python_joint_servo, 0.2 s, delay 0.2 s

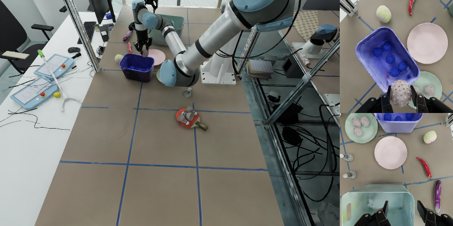R joints 63 -57 110 -119 128 -44, 558 -346 316, 0 -1 -100, 98 -19 0, 70. L joints -45 -148 -84 -73 -121 -7, 565 66 235, 0 1 -100, -75 -66 0, 47. Camera 369 1119 988, 0 -58 -82, -100 -2 1
right.servo_j([1.104, -0.996, 1.916, -2.076, 2.236, -0.761])
right.gripper.move(0.070)
left.servo_j([-0.787, -2.583, -1.467, -1.281, -2.104, -0.130])
left.gripper.move(0.047)

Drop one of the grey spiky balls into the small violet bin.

left.servo_j([-0.714, -2.540, -1.259, -1.567, -2.060, -0.198])
left.gripper.move(0.008)
